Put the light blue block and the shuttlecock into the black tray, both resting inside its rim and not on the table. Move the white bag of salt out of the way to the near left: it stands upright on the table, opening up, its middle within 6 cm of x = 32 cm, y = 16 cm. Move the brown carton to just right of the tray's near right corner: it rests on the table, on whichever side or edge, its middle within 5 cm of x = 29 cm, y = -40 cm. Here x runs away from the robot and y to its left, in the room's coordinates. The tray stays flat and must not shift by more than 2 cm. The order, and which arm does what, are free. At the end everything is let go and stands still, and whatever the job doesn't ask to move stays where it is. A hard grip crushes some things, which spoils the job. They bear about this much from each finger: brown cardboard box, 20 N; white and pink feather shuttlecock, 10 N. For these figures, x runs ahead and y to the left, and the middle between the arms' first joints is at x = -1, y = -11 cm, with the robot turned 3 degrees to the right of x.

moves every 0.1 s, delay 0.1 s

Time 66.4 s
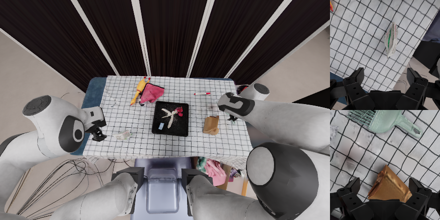C568 R609688321501600501546500411085e566554238 L414651282500600500543500410075e448553173

R499500497
R499500498
hold
hold
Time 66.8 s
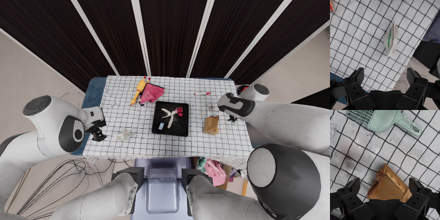C568 R609688320501600501546500411085e566554238 L414651282500600500543500410075e448553173

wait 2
R500515500
R499530500
R499539501
R500550503
R501556505
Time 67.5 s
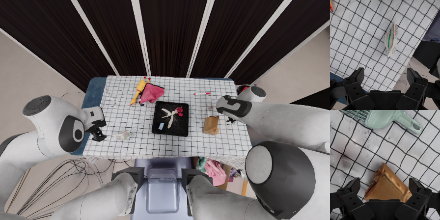C568 R608692319502600500546499411085e566555240 L414651282500600500543500410075e448553173

R503554506
R505545506
R507536507
R505522508502499502500
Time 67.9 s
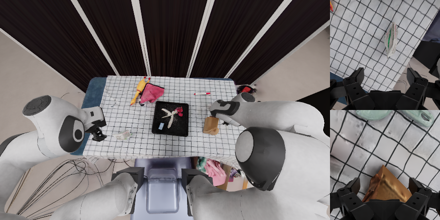C568 R607705317503600499546498411085e566560248 L414651282500600500543500410075e448553173

R503513508502499502500
R496508504502499503500
R490507500502499503500
R480507490502493502500
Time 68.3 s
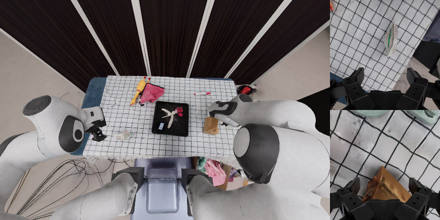C568 R606708317502600499546498411085e567561250 L414651282500600500543500410075e448553173

R471506481502487502500
R475504482502489502500
R471500478502486502500
R469498476502484502500
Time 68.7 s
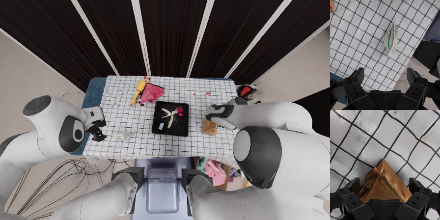C568 R599710313501600499553498415085e566560249 L414651282500600500543500410075e448553173

R476498482502487501500
R473498479502488501500
R471498477501488500500
R478499482501491500500
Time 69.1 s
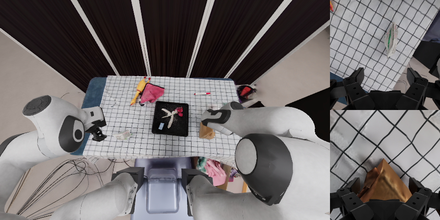C568 R591710307500600500563500422085e564557245 L414651282500600500543500410075e448553173

R477499481501494500500
R478499482501496500500
R479499483
R484499488
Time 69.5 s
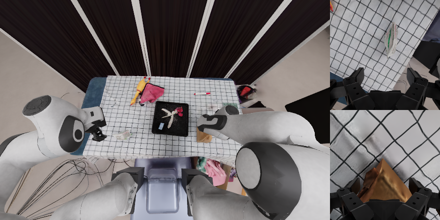C568 R585710302500600499567499426085e562555242 L414651282500600500543500410075e448553173

R486498490
R488498492
R489499492
R490499493
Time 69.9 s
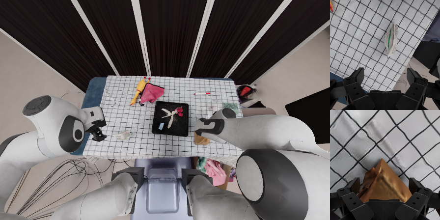C568 R579710297500600499568499427085e561554239 L414651282500600500543500410075e448553173

R491500494
R491500495
R491500495
R491499496
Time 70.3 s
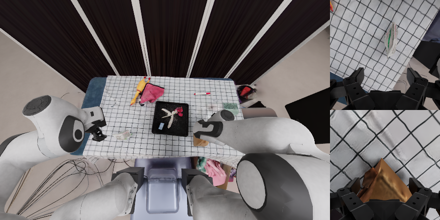C568 R577710295500600499568499427085e560553238 L414651282500600500543500410075e448553173

R493499497
R496499499
R498499501
hold
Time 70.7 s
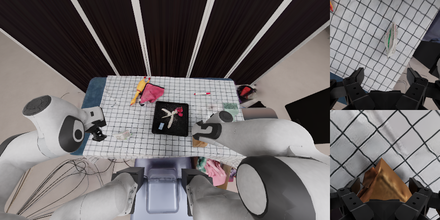C568 R575710294500600499568499427085e560553237 L414651282500600500543500410075e448553173

hold
hold
hold
R508482507
R516465512
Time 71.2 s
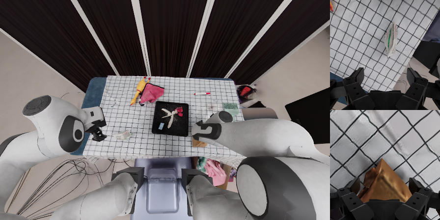C568 R575709294500600500568500427085e560552235 L414651282500600500543500410075e448553173

R516443511
R513427509
R508418506
R504415503
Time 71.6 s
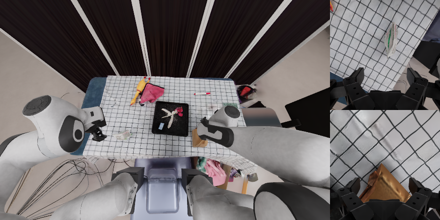C568 R578696297502600501568499427085e562548223 L414651282500600500543500410075e448553173

R504417500
R506419499
R508444499
R508468499
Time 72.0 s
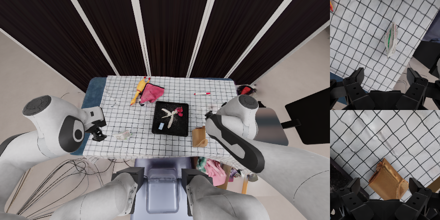C568 R578674298500600502568501427085e564545201 L414651282500600500543500410075e448553173

R507489499
R506501498497500500500
R506504499496500500500
R506503500
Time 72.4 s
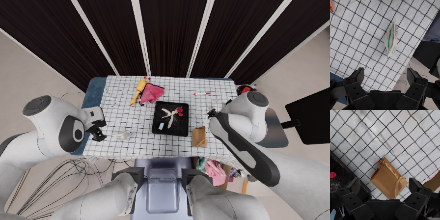C568 R578666298500600503568502427085e565546194 L414651282500600500543500410075e448553173

R505502502
R503500504
R502499504
R500499502
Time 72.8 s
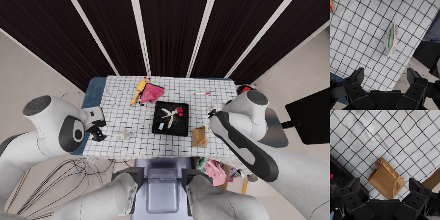C568 R580667297500600500567500426085e564546195 L414651282500600500543500410075e448553173

hold
hold
R498499499
R498499499
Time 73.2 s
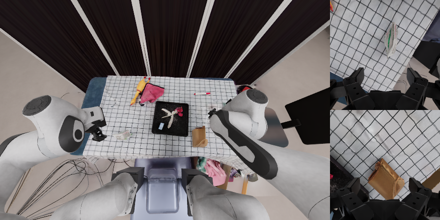C568 R580667298500600500568500427085e564546196 L414651282500600500543500410075e448553173

hold
hold
hold
hold
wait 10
